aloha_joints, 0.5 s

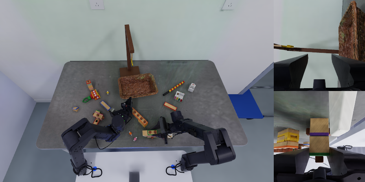R joints 10 84 28 -21 -55 -76, 188 -121 56, -3 86 -50, -100 -4 0, 31. L joints -50 103 35 74 -29 -90, 358 15 175, 94 -34 5, 3 -6 -100, 45. Camera -92 -8 955, 56 -2 -83, -3 -100 1
[-0.875, 1.794, 0.609, 1.288, -0.511, -1.562, 0.51, 0.167, 1.468, 0.494, -0.373, -0.956, -1.321, 0.36]

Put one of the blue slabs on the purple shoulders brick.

[-0.782, 1.840, 0.811, 0.962, -0.452, -1.425, 0.52, 0.167, 1.468, 0.494, -0.373, -0.956, -1.320, 0.01]
